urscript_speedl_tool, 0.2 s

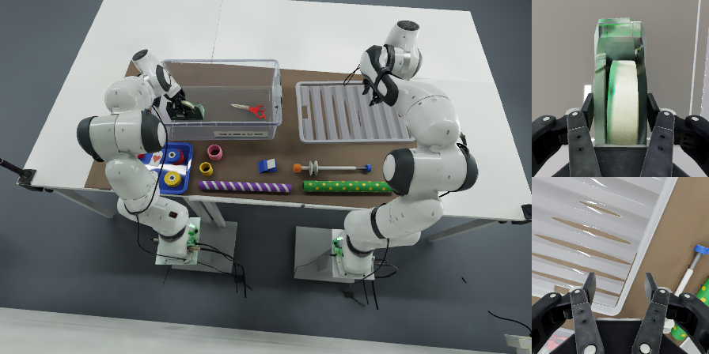R 452 923 764, -1 100 0, 34 0 -94, 59. L -379 1092 828, 26 97 0, 2 -1 -100, 56. Camera 1171, 1 92 39, 100 -1 0

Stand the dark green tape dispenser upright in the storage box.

speedl(in_tool([0.000, 0.000, 0.000, 0.00, 0.00, 0.00]), a=5) # right
rq_move(85) # right
speedl(in_tool([0.000, -0.002, 0.000, 0.00, 0.00, 0.00]), a=5) # left
rq_move(207) # left
